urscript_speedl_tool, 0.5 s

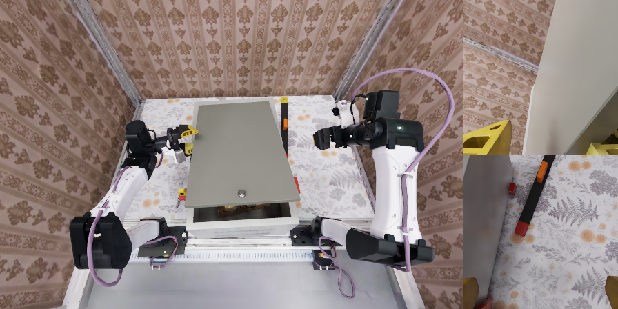R 315 542 377, -13 82 56, 97 1 22, 93. L -139 561 390, 97 4 24, 8 88 -47, 43. Camera 845, -3 87 50, 100 3 0

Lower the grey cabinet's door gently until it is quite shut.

speedl(in_tool([-0.002, -0.019, -0.007, 0.05, -0.01, -0.04]), a=5) # right
rq_move(0) # right
speedl(in_tool([-0.034, 0.043, 0.008, -0.06, -0.05, -0.24]), a=5) # left
rq_move(140) # left
